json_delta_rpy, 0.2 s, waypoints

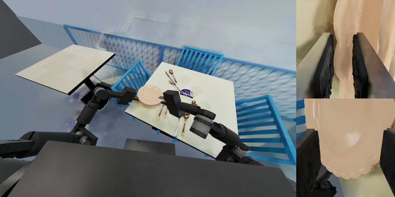R 487 -56 114, 59 52 -62, -46 -41 -78, 36. L 542 130 21, 32 -70 -64, 27 -58 77, 11. Base. Head 6 54. Camera 152 8 609, 56 6 -82, 10 -99 0

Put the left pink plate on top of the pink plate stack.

{"right": {"position": {"x": -1.0, "y": 1.2, "z": 8.6}, "rotation": {"roll": 0.6, "pitch": -0.5, "yaw": -0.3}, "grip": 0.41}, "left": {"position": {"x": -0.3, "y": -0.3, "z": 0.0}, "rotation": {"roll": 0.6, "pitch": 0.1, "yaw": -0.2}, "grip": 0.00}, "head": {"pan": 0.0, "tilt": -0.2}}
